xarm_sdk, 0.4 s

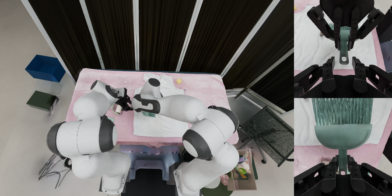R 409 118 168, -2 29 -96, -100 -5 0, 19. L 408 173 177, 1 -62 -79, -100 -6 3, 40. Camera -89 50 1164, 50 1 -86, 6 -100 2
right.set_servo_cartesian([409.3, 118.1, 168.2, 179.9, 17.2, -87.3])
right.set_gripper_position(194)
left.set_servo_cartesian([408.2, 172.6, 177.1, 177.8, -38.2, -85.2])
left.set_gripper_position(403)

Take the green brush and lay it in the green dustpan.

right.set_servo_cartesian([409.1, 118.3, 168.1, 179.9, 17.2, -87.3])
right.set_gripper_position(3)
left.set_servo_cartesian([407.5, 165.6, 173.7, 178.8, -38.7, -85.8])
left.set_gripper_position(1)
